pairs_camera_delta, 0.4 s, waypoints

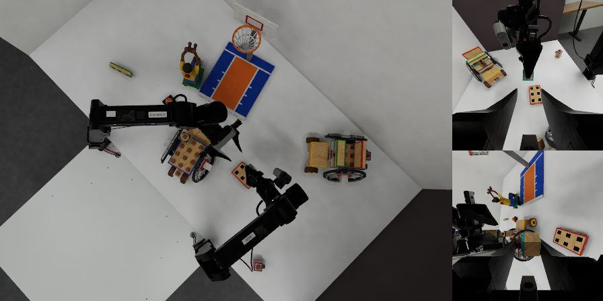R 84 69 1044, -47 -63 62, 51 38 77, 42. L 27 12 1007, 61 66 44, -75 66 6, 43. Camera 1233, 0 -11 -99

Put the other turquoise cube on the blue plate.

R: position x=-18 y=-12 z=-19 rotation rx=+0.6 ry=-7.2 rz=+2.0 grip=-42 | L: position x=+1 y=+2 z=-1 rotation rx=-0.3 ry=+0.6 rz=+0.5 grip=+1
